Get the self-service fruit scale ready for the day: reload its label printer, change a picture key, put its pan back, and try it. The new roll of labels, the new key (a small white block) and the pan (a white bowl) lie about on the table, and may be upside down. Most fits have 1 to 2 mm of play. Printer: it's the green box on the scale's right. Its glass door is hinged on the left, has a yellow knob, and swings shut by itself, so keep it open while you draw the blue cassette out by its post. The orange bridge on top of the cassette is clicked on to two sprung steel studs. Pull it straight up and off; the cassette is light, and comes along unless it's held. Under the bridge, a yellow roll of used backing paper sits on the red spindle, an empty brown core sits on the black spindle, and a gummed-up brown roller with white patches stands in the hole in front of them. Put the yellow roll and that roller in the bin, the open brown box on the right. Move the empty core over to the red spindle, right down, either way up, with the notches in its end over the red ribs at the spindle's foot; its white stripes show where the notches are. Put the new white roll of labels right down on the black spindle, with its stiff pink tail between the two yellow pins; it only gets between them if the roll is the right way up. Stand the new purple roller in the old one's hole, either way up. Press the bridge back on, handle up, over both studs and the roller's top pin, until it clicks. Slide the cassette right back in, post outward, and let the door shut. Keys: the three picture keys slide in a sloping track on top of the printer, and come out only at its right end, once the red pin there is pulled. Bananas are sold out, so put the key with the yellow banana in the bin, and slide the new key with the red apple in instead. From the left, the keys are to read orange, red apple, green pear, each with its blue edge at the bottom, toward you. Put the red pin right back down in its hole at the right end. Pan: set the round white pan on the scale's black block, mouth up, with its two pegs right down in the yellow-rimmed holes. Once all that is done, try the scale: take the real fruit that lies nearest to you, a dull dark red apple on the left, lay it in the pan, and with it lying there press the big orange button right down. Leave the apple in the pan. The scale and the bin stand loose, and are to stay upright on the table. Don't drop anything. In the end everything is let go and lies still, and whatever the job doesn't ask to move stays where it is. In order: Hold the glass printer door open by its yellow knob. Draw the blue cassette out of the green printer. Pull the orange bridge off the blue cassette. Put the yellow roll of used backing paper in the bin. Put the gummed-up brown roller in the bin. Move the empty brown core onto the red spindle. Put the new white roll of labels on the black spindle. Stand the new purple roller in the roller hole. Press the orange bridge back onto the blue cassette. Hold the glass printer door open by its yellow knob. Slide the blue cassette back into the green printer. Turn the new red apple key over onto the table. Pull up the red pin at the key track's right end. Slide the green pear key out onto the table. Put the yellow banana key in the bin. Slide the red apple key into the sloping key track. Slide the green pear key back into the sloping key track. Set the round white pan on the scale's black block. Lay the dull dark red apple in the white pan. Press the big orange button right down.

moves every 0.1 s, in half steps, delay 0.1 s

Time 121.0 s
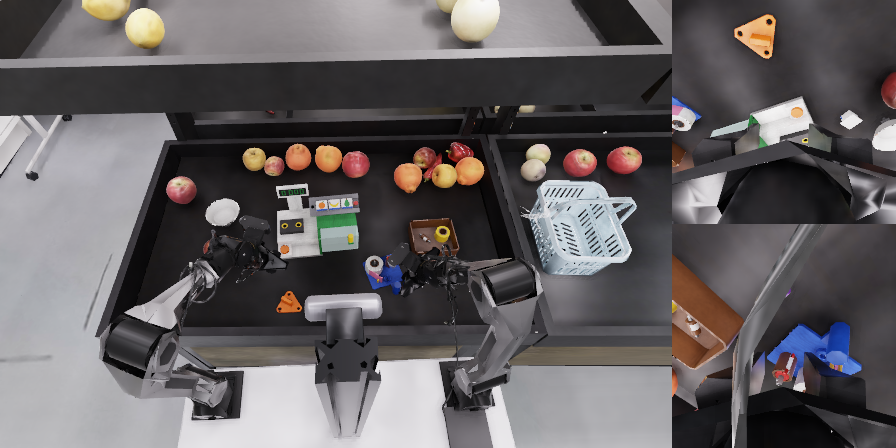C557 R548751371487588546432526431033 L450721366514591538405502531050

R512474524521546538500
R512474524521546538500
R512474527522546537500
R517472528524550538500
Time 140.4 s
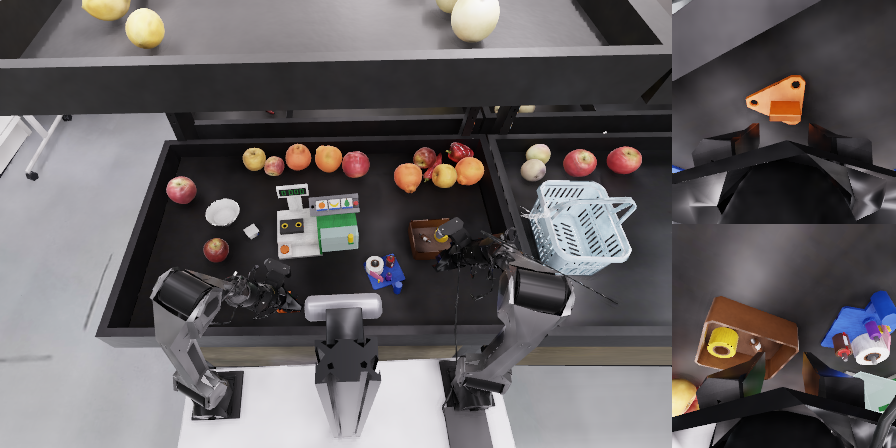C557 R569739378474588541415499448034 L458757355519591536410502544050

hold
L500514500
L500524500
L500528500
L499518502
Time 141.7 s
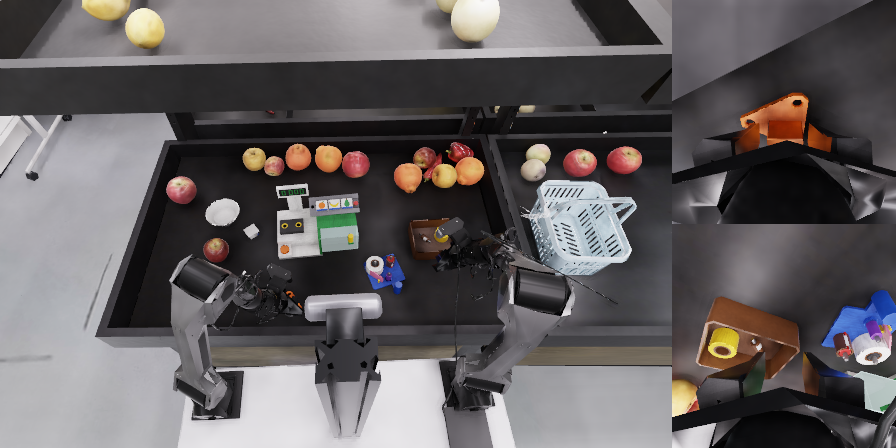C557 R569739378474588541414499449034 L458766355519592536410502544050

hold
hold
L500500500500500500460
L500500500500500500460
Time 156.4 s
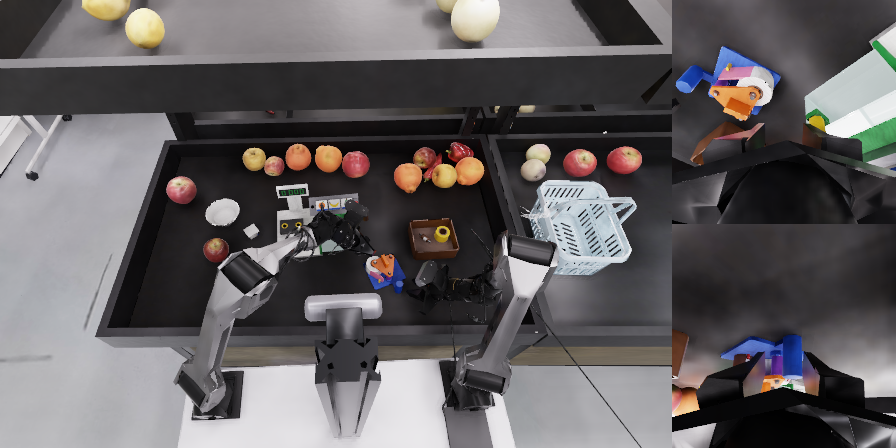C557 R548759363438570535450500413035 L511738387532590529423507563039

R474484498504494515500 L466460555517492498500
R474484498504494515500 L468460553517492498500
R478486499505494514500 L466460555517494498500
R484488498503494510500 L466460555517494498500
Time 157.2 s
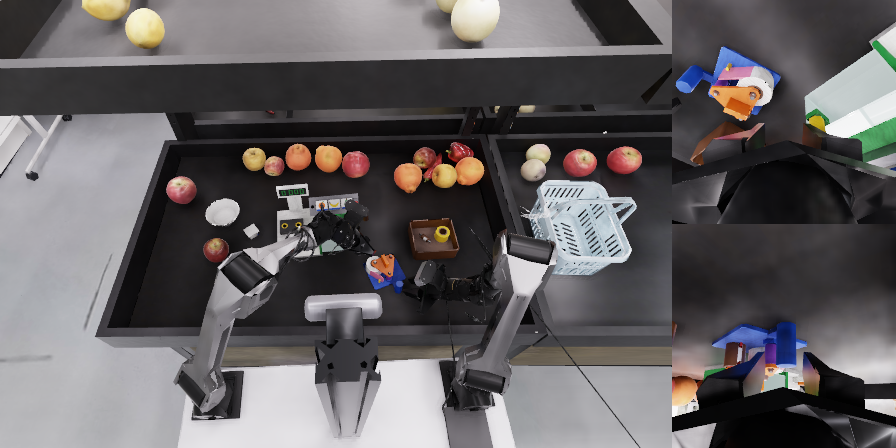C557 R544757363433566535453499412035 L511738387532590529423507563039

L466460555517494498500
L466460555517494498500
R489510504 L466474555518494499500
R480520507499498502500 L466486555517492498500
R476522512 L468492553517492498500
R485514514 L468490553516494499500
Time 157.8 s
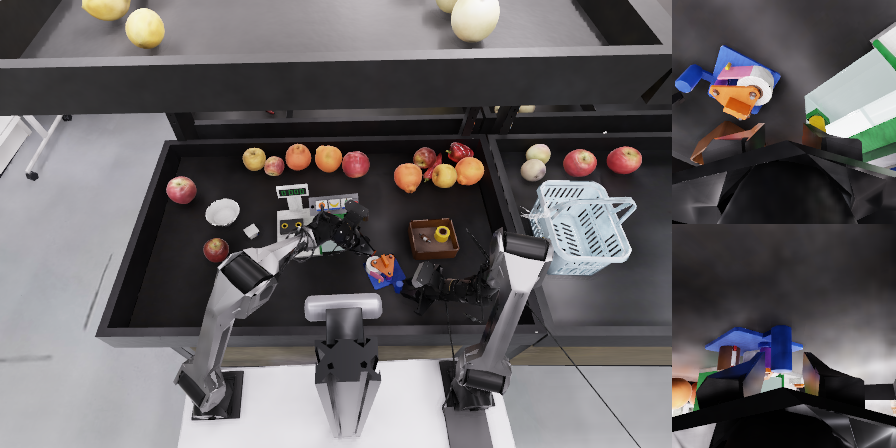C557 R542759363432566533454498411035 L511739387533589531423507563039

R488510513 L466494552516494499500
R489510512 L464498551514494501500
R489510512503498500500 L464502551514494501500
R489510512 L464504551512494501500
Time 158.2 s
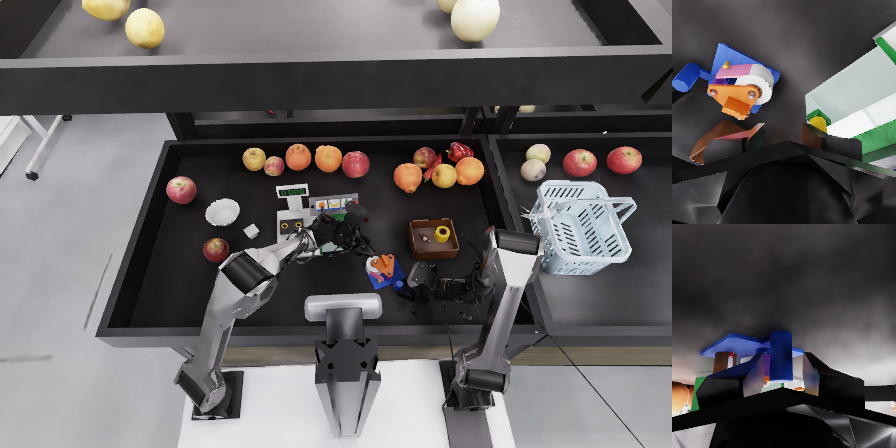C557 R540762364432566533455498411035 L511740388533589532423506563039

R489510512 L463508550512494501500
R489510512 L463512550512494501500
R492506511 L463514550512494501500
R496502509 L462504551512492501500
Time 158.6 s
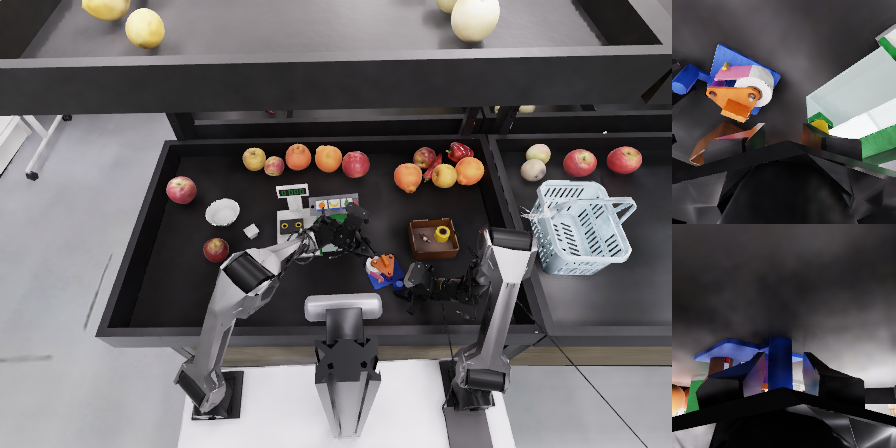C557 R538764364432566532455498411035 L512742388534589532424506564038

R500498507 L459498552512490501500
R500496507 L459496552510490500500
R501496506 L457496550509492502500
R501496506 L457494550510492503500
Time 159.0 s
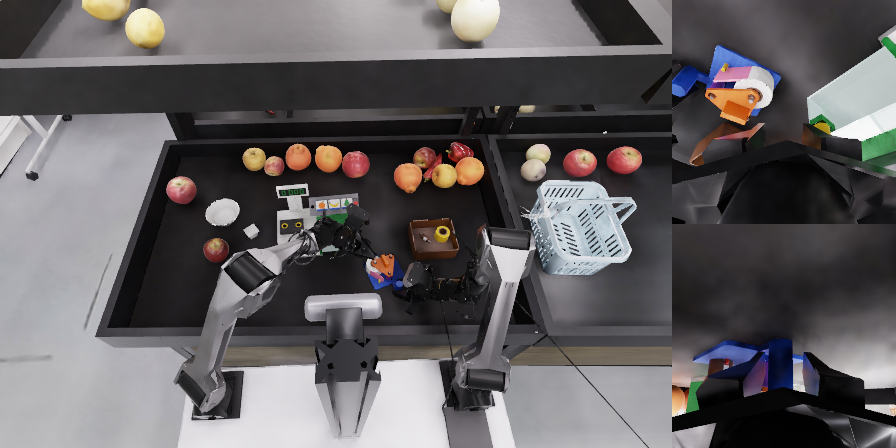C557 R538764365432565532455498411035 L512742388534588532424506564038

R501498506 L457494550510492503500
R499498504 L457494550509490502500
R500498503 L457494550509490502500
L457494550509490502500
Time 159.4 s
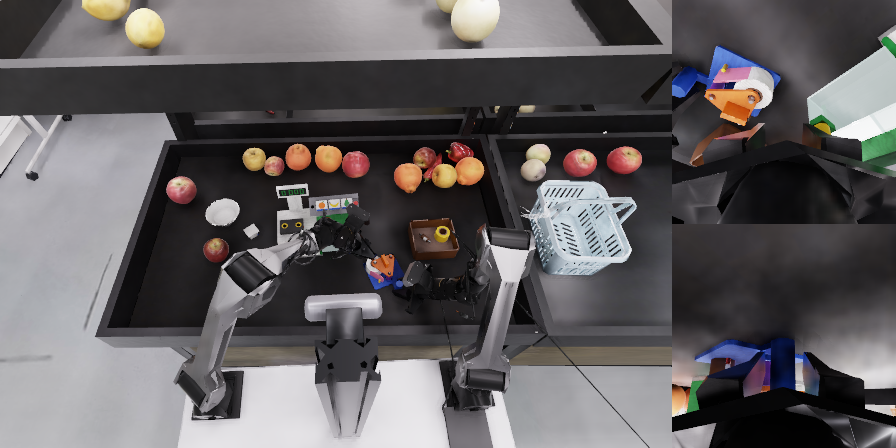C557 R538764365432565533455498411035 L512743388534588532424506564038

L457494550510490500500
L471492536510490500500
L483492522509492502500
L494490508509492502500
L505486496509494502500
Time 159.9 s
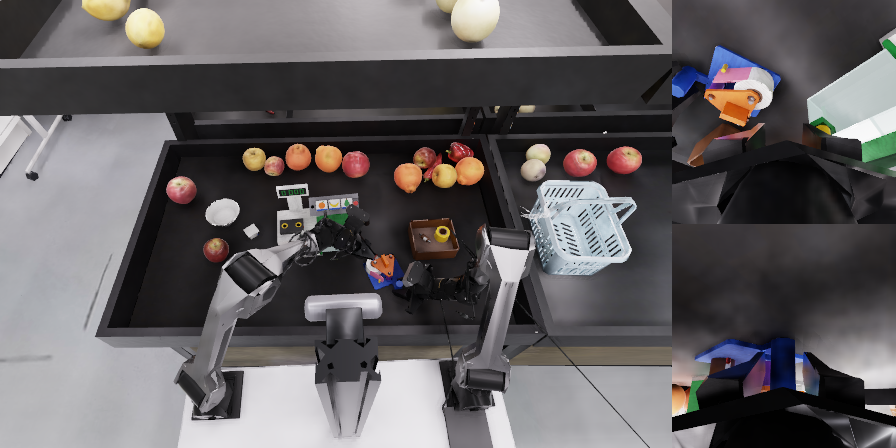C557 R538764365432565533455498411035 L512744387532589533422505563038

L508464499510496500500
L511436506512498497500
L510412510512502497500
L508398516514502495500
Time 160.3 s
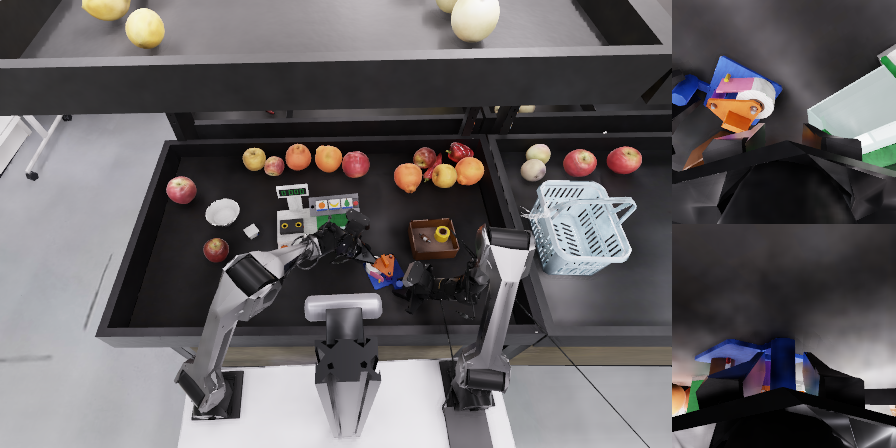C557 R538764365432565533455498411035 L511742384529590533420504560038

L498408533514502495500
L486426545514502495500
L486444542512502497500
L482454544511500496500
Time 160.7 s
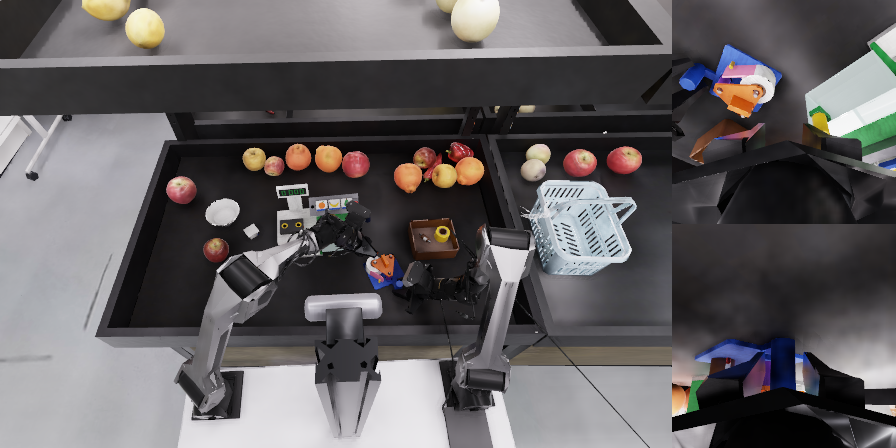C557 R538764365432565533455498411035 L510736386529590533421503561038

L484458545512500494500
L486462542512500494500
L487464540512500494500
L495464534512500494500
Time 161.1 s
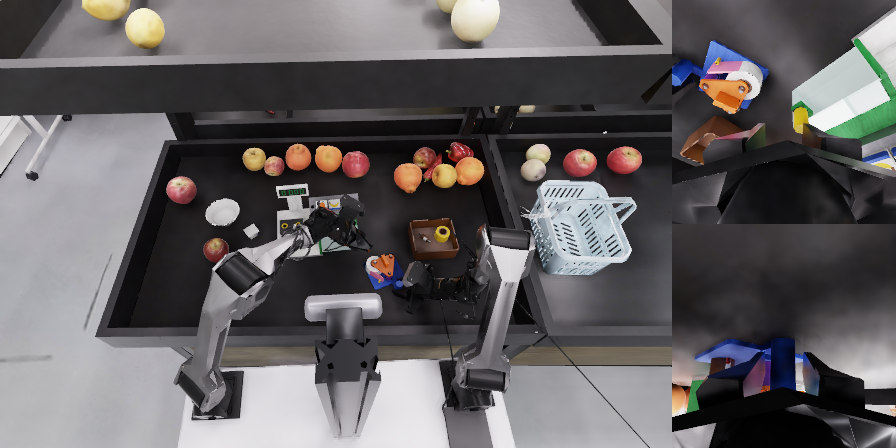C557 R538764365432565533455498411035 L507735390529590533420504560038

L499470532511502496500
L501478528511502496500
L498482529511500496500
L498484529511500496500
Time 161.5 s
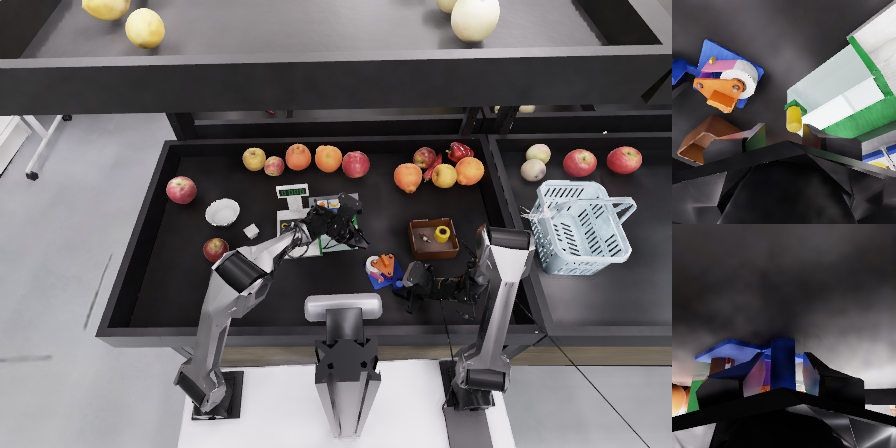C557 R538764365432565533455498411035 L506736391529590533421504561038

L498480529512500494500
L501476528514500495500
L502472524514498495500
L503472522512498494500
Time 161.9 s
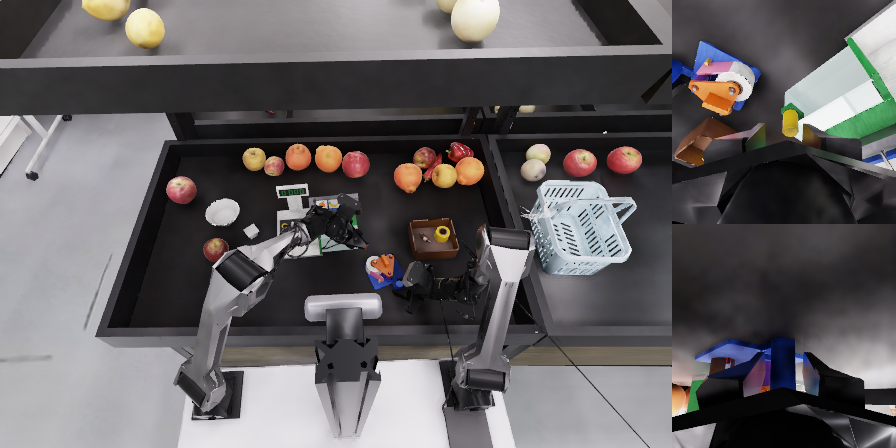C557 R538764365432565533455498411035 L505737392530590533421504561038

L503472522511500496500
L503470522512500497500
L502472521511500496500
L501476518510500497500
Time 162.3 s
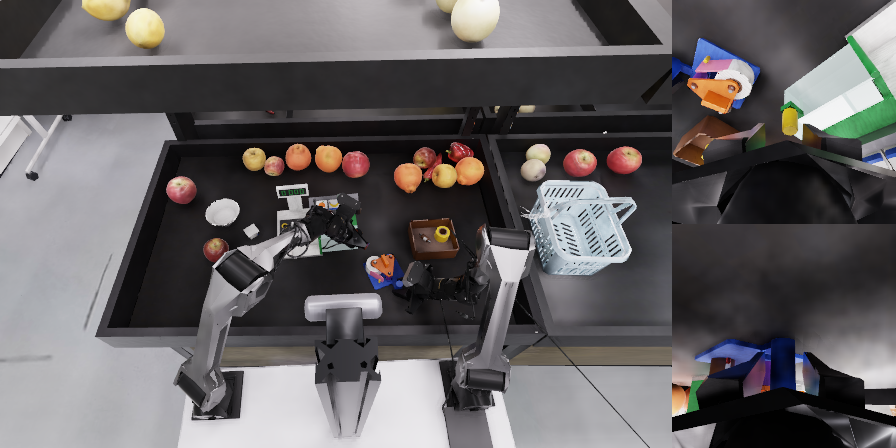C557 R538764365432565533455498411035 L506737393530589534421504561038

L503478512507500498500
L501484508
L500492503
hold
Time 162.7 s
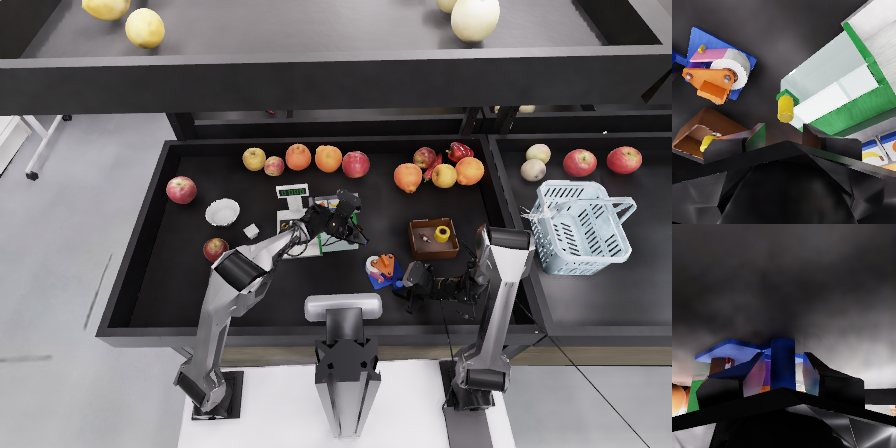C557 R538764365432565533455498411035 L506734395531587537421502561038

hold
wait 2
L500514500
L500526500
L500534500
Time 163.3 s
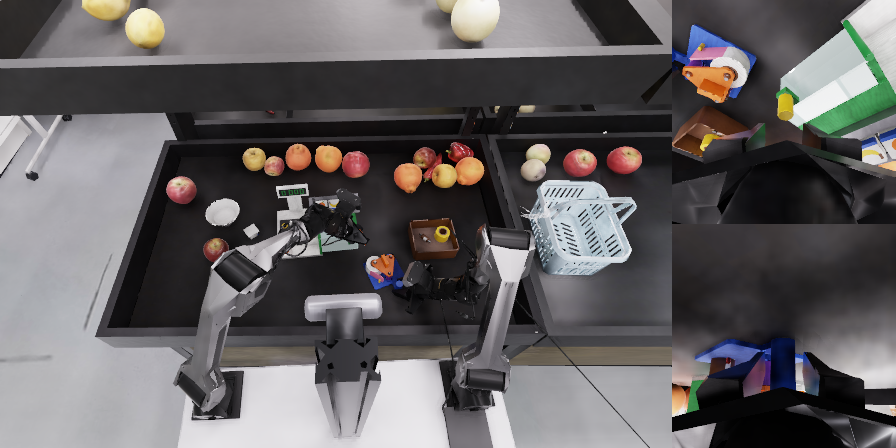C557 R538764365432565533455498411035 L506734395532587538421502561038

L498534496
L499536494
L498534496
L499536494
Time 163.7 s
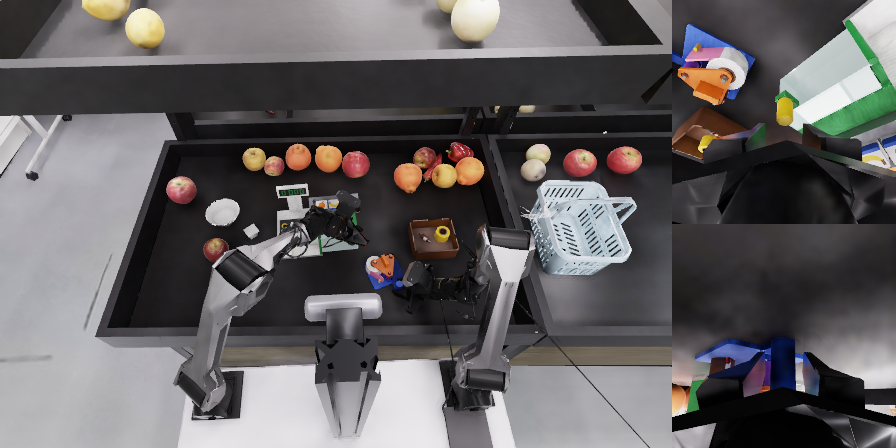C557 R538764365432565533455498411035 L506736395532587539421502561038

L499538494
L499538494
L499534494
L499528494
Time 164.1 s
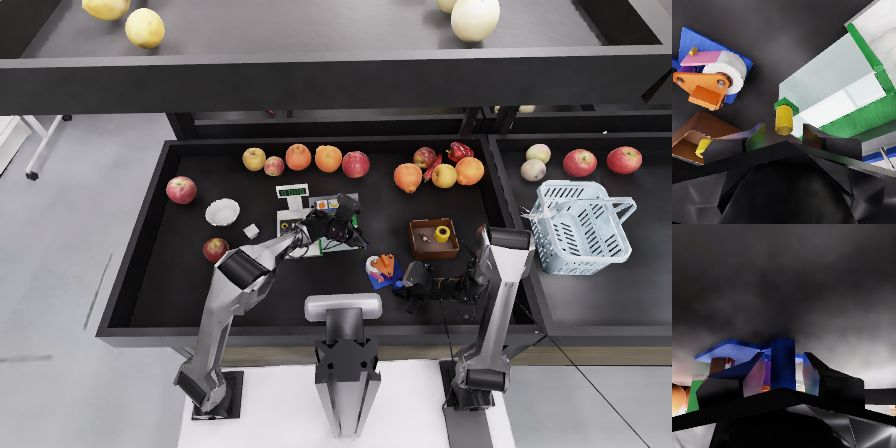C557 R538764365432565533455498411035 L506739395532587539421502561038

L499522494
L499518494
L499518494
L499516494497500500495
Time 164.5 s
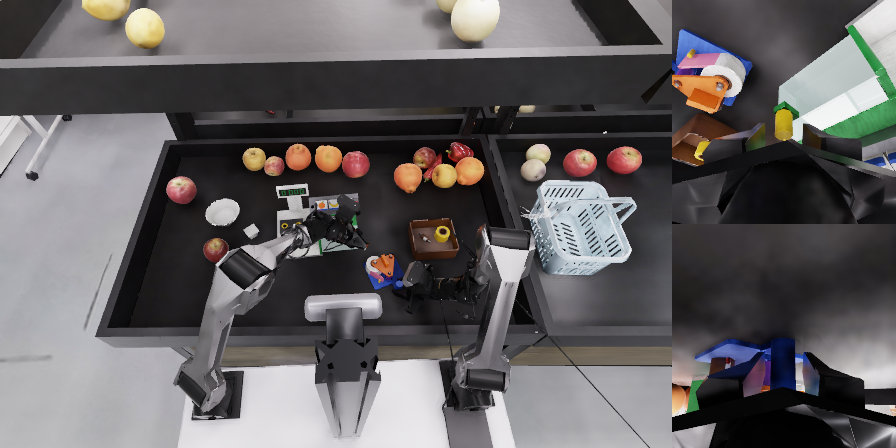C557 R538764365432565533455498411035 L506741395531587538421502561038

L499510494497500500495
L501504496500500500494
L501500498500500500494
L503500500500500500494
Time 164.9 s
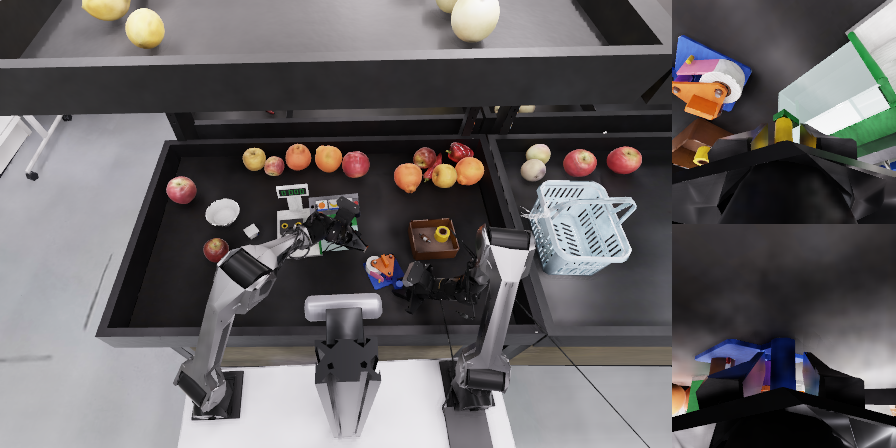C557 R538764365432565533455498411035 L505742395531587538421502561031

L503498500500500500494
L503498500500500500494
L503498500500500500494
L503498500500500500494
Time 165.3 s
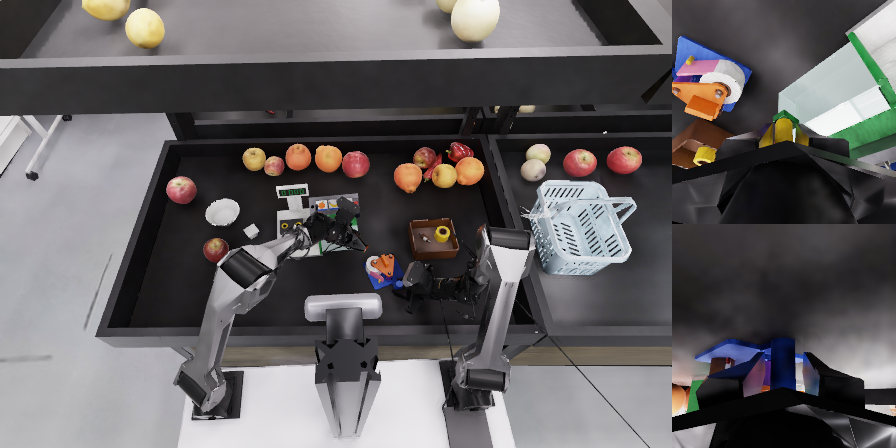C557 R538764365432565533455498411035 L506742395531587538421502561022

L500498500500500500494
L500498500500500500494
L503498500500500500494
L501498498500500500495
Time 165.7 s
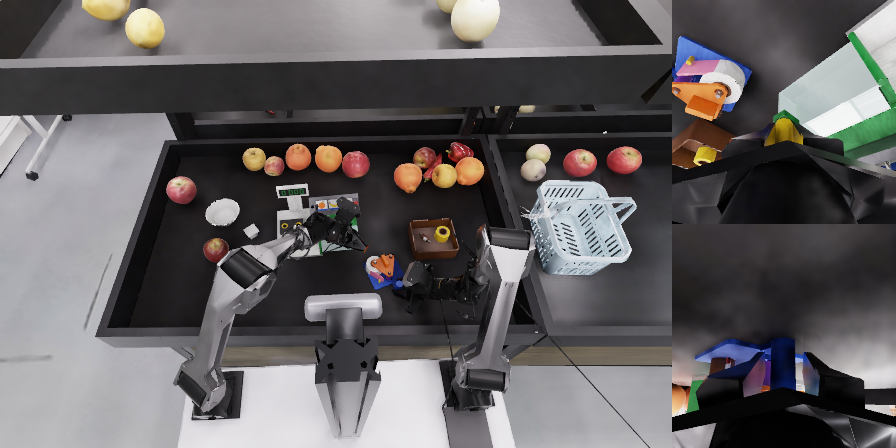C557 R538764365432565533455498411035 L506742395531587538421502561017

L501498498500500500495
L501498498500500500507
hold
hold
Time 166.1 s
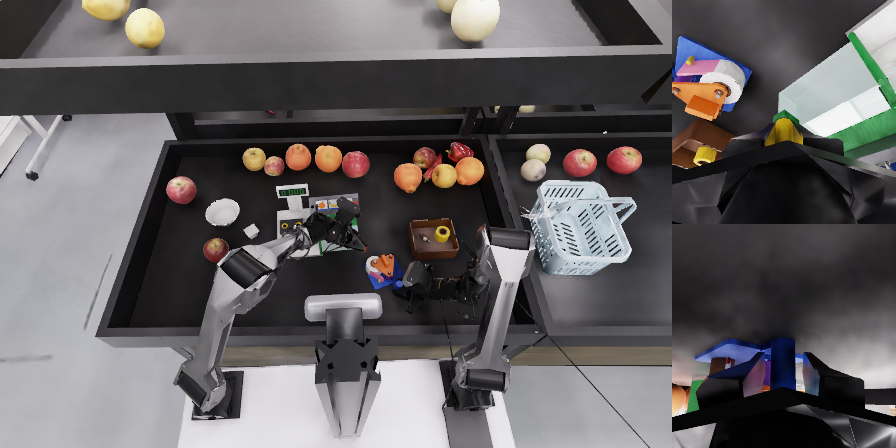C557 R538764365432565533455498411035 L506742395531587538421502561017

hold
R500500500500500500465 L494500471
R500500500500500500465 L486502442499502502500
R500500500500500500479 L486502442
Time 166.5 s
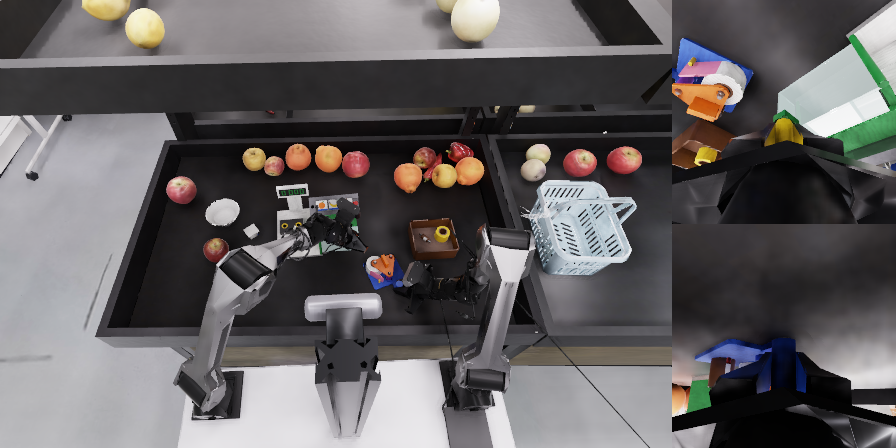C557 R538764365432565533455498411021 L505742391531587537421502561017

R500500500500500500479 L472502441
R500500500500500500479 L461502438
L466502449500502500500
L455502456
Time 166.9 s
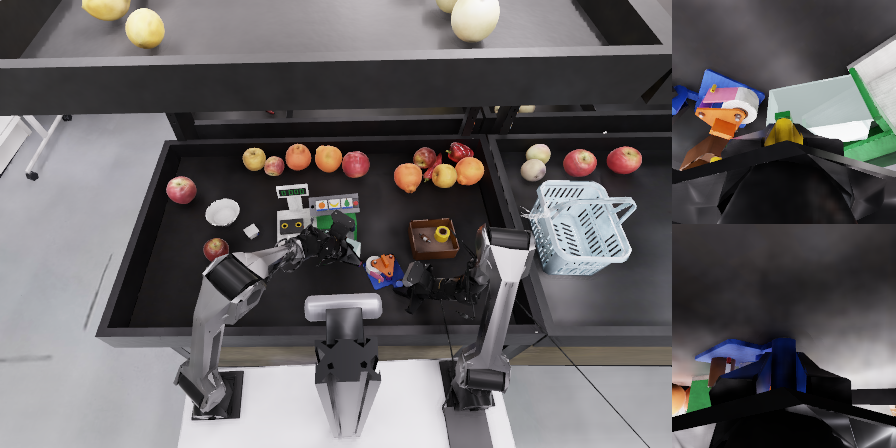C557 R538764365432565533455498411021 L501742382530588537421502561017

L444504455499502502500
L451504466
L442504474
L431504478
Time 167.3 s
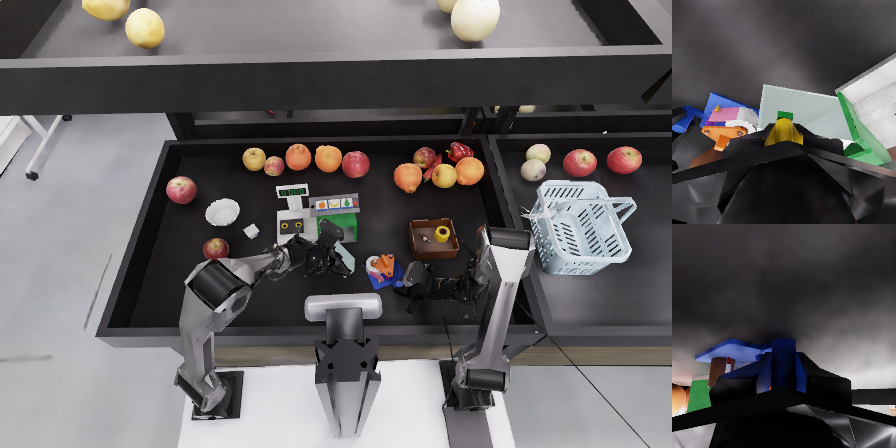C557 R538764365432565533455498411021 L492742375530588536421502562017

L440504483
L435504494499500502500
L424504501
L435504504
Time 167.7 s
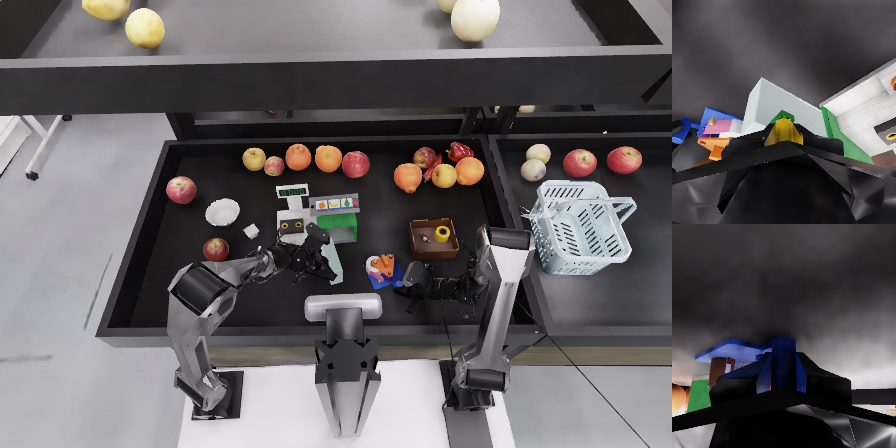C557 R538764365432565533455498411021 L482742373530589535422502563017

R488482499500502500490 L432504514499500502500
R477466498500506500490 L426504525
R478468499499506502490 L436504522
R457476500499512502490 L457504518
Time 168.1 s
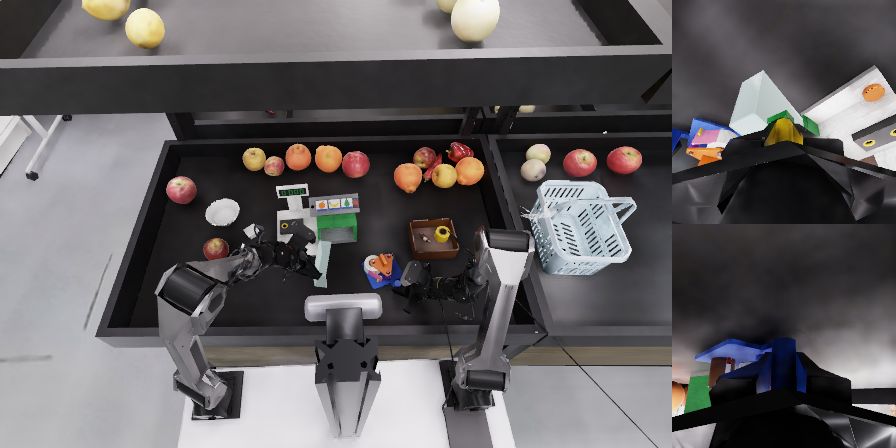C557 R535761365432566533455499411021 L474742375530589534423502564017

R437484498499518502490 L477502510
R442488501499518502490 L486502505
R439488504502520501490 L489502504
R431484508503520502490 L489502504
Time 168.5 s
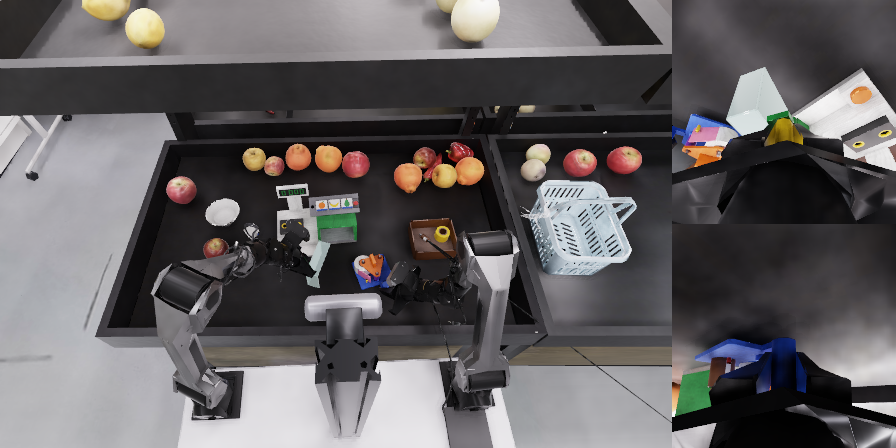C557 R526760363436567537448497415021 L471742376530589534423502564017

R441484508505518504490 L489502504
R436484512505518504490 L490502503
R429484514505518504490 L493502502
R442484517504514505490 L496502502
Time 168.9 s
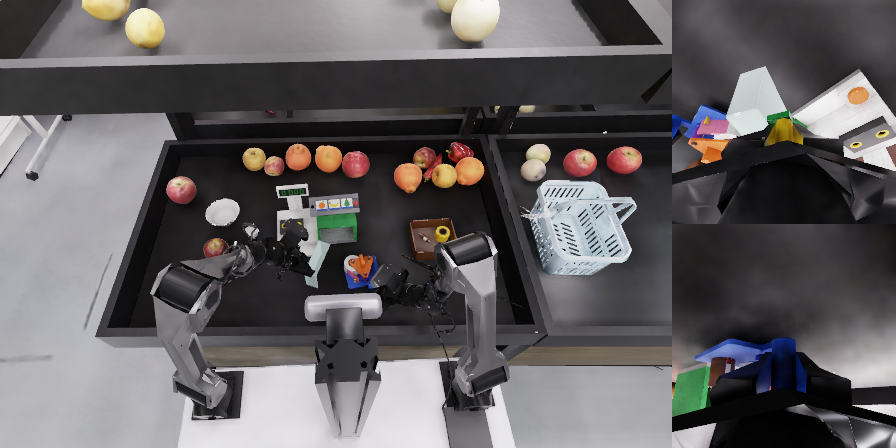C557 R515760362440568542441498419021 L470742376530589534423502564017

R439484524504514505490
R437484528504516505490
R441484526504514505490
R450486533504512505490
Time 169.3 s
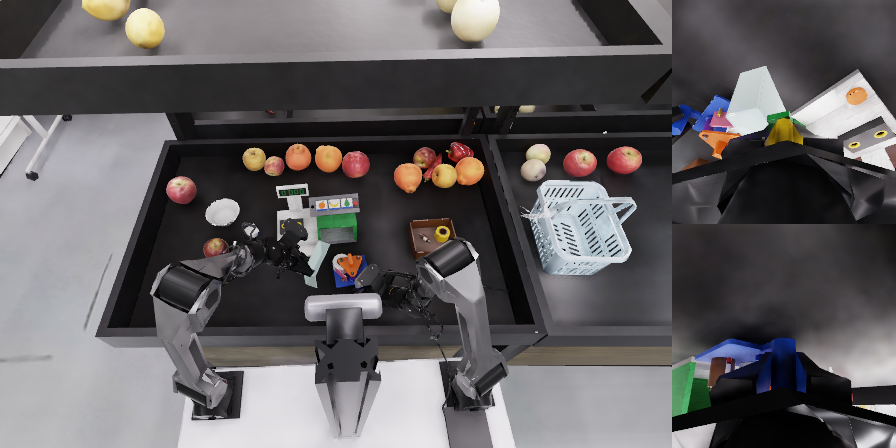C557 R506759363442567546437499423021 L470742376530589535423502563017

R460490537504510505490
R464490538502508504490
R472490534502508504490
R480490533502506504490
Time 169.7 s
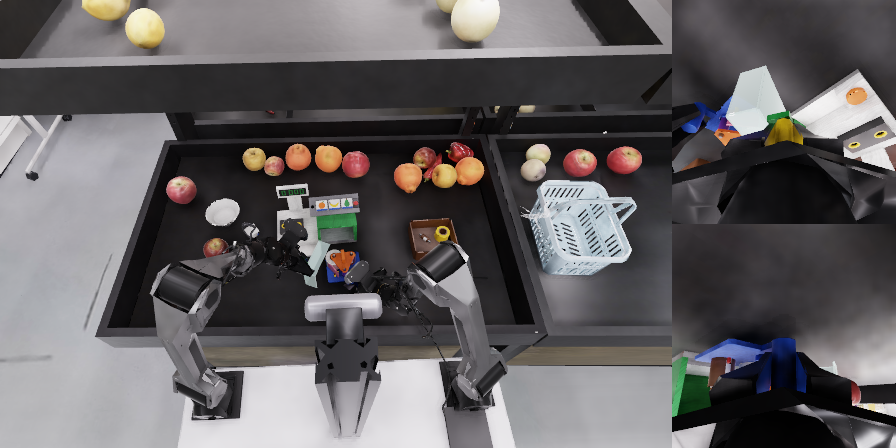C557 R502759366444567548434499425021 L470742376530589535423502563017

R485488534502504504490
R488488533504504505490
R488486533504502505490
R489486534505502504490
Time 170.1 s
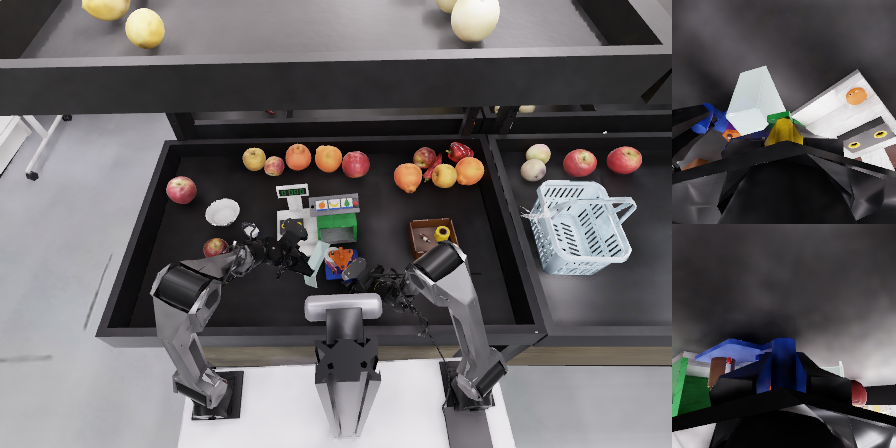C557 R501760369445568549433499426021 L470742376530589535423502563017

R488486536
R488484529
R490484523504502505490
R491484518504502505490
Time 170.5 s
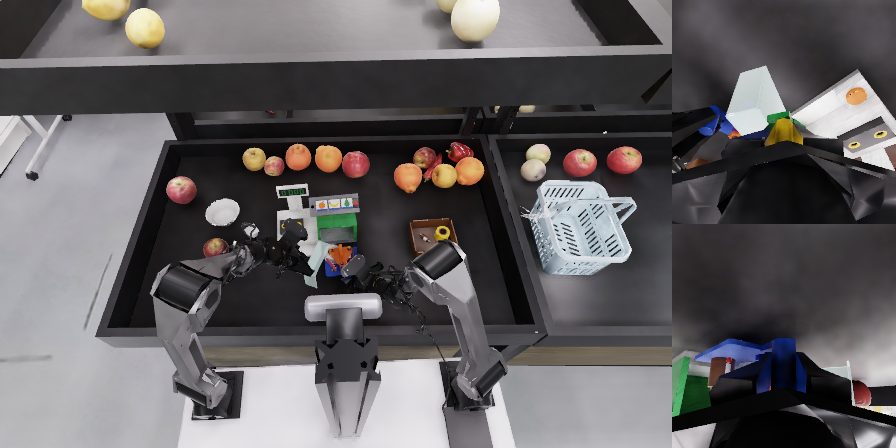C557 R500760371445568549433499426021 L470742376530589535423502563017

R491484518504502505490
R491484518504502505490
R490484520504502505490
R492486517
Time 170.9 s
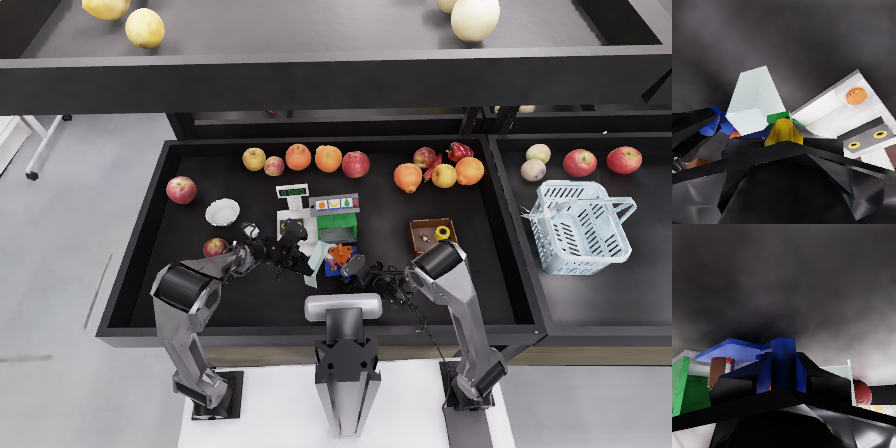C557 R500759372445567549433499426021 L470742376530589535423502563017

R494490511
R496494505
R499496502
hold
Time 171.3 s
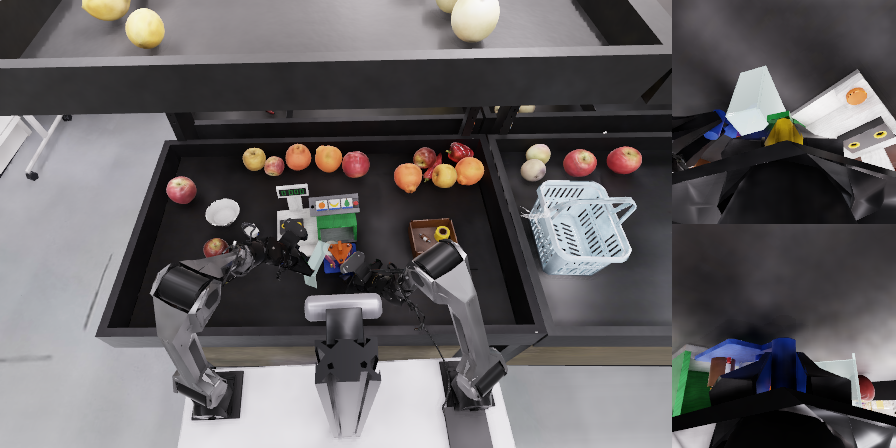C557 R499759373444566550432499426021 L470742376530589535423502563017

R499496502
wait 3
R500496507
R499498512
R499498514
R499498514500498500490
R501502516
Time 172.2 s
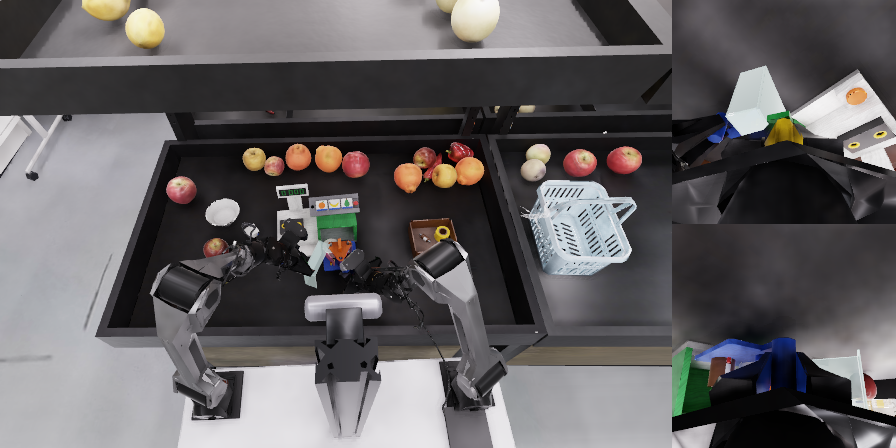C557 R499758375444566550433499426021 L470742376530589535423502563017

R500504513
R500506513
R500508513
R502510511498498499490
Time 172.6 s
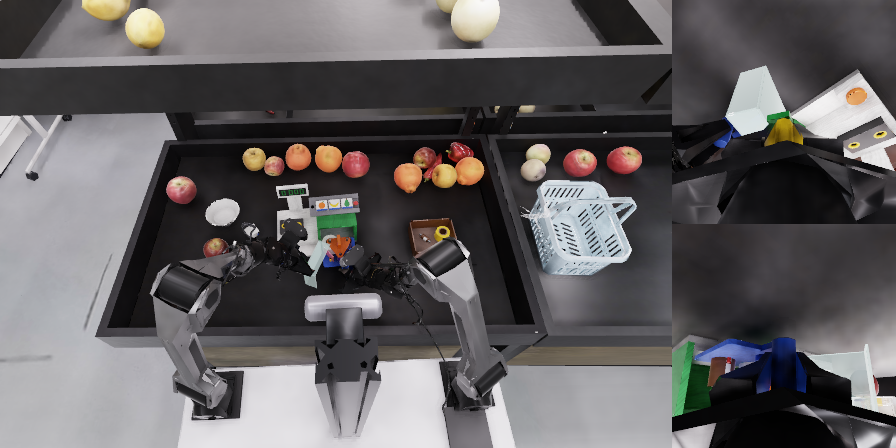C557 R499757378443565550433499426021 L470742376530589535423502563017

R502514511
R502516511
R502516511
R500512513
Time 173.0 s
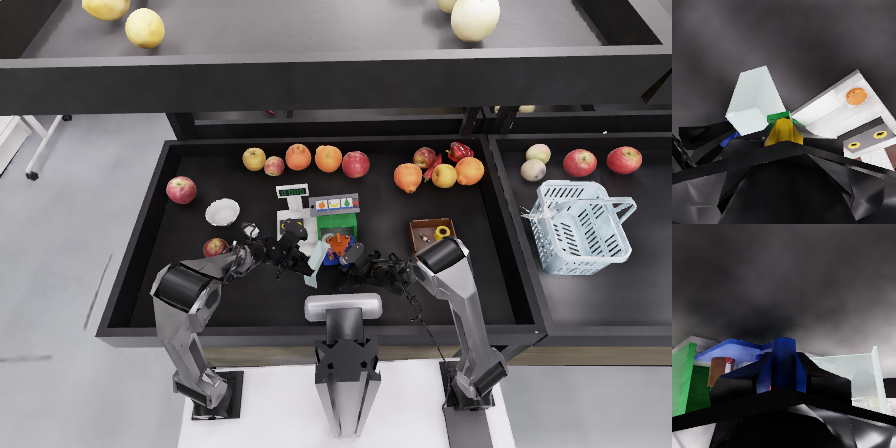C557 R499758380443565549434499425021 L470742376530589535423502563017

R499510514
R500508513
R500508513
R499506514
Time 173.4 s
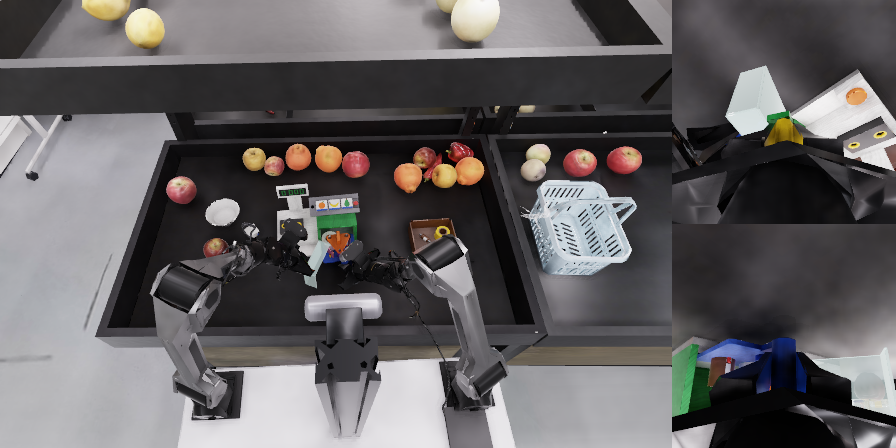C557 R498759382443565549434499425021 L470742376530589535423502563017

R500506513
R499506514
R499506514
R500504513
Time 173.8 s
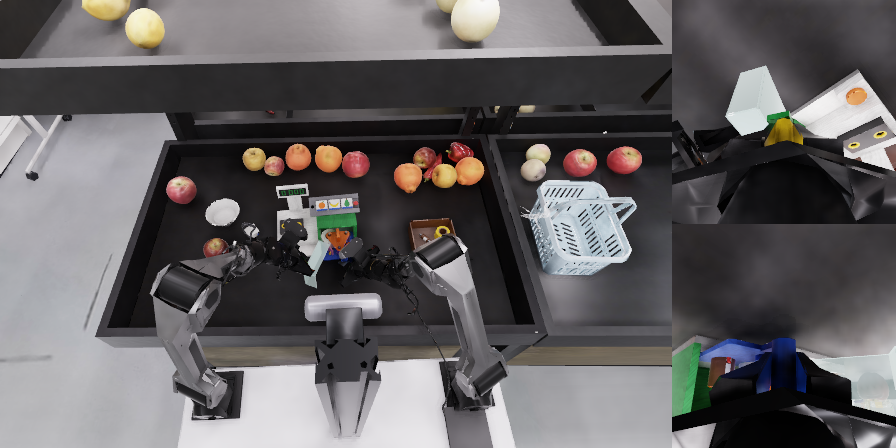C557 R498759385443565549434499425021 L470742376530589535423502563017

R500504513
R501504516
R501504516
R501506516
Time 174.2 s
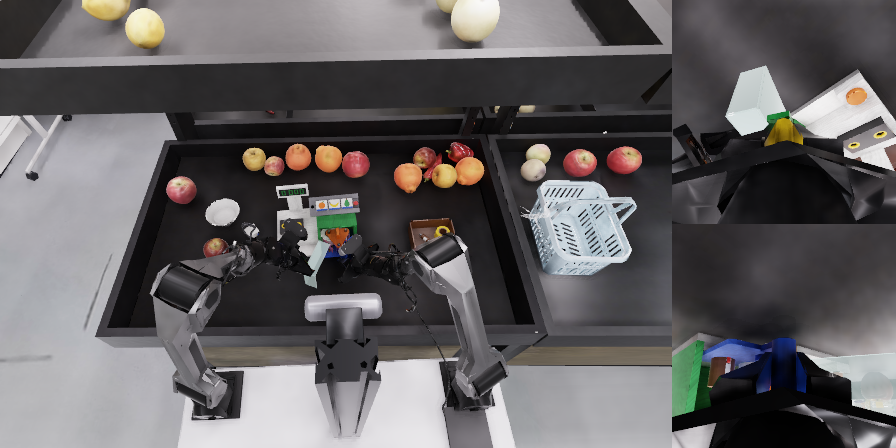C557 R498759387443565549434499425021 L470742376530589535423502563017

R501506516
R500504513
R499504514
R501504516
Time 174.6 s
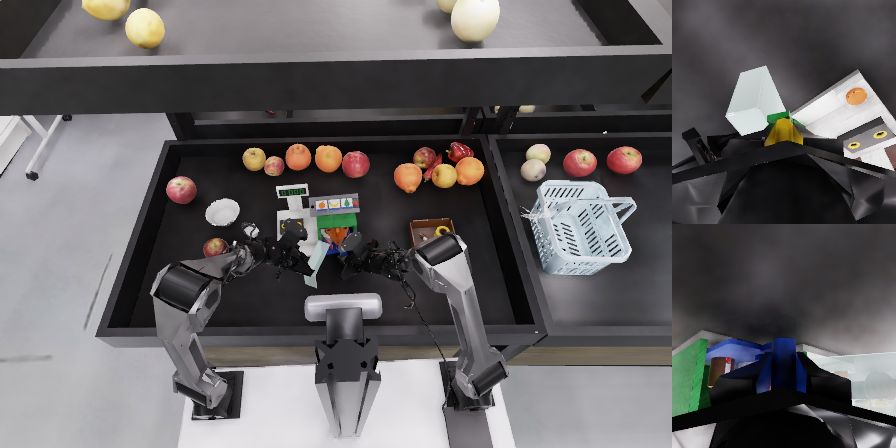C557 R497759390442565549434499425021 L470742376530589535423502563017

R501504516
R501504516
R501504516
R502504514
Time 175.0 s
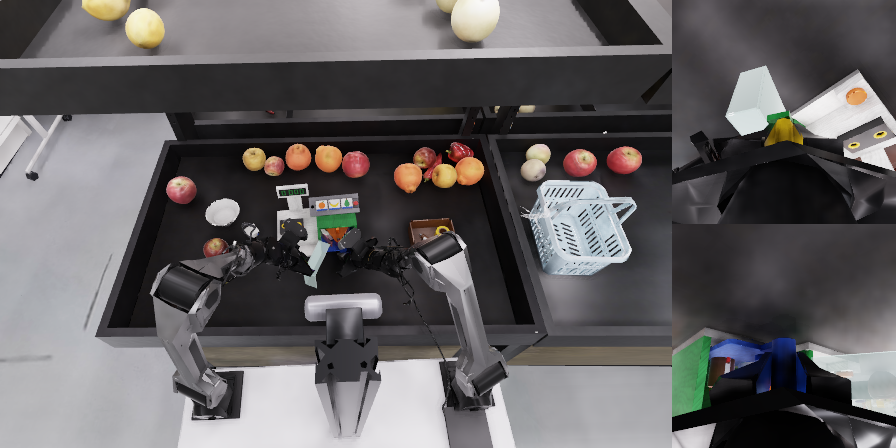C557 R497760392442565549434499424021 L470742376530589535423502563017

R501504516
R501504516
R501504516
R501504516
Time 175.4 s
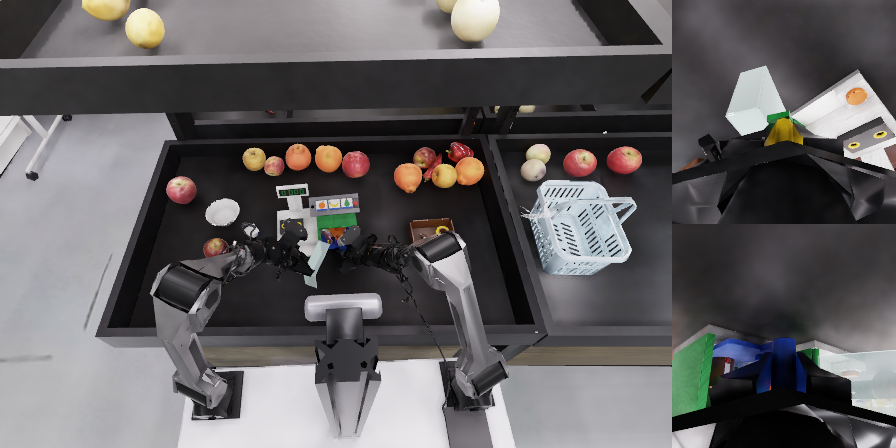C557 R497760395442565549435499424021 L470742376530589535423502563017

R501504516
R502504514
R501504516
R501504518
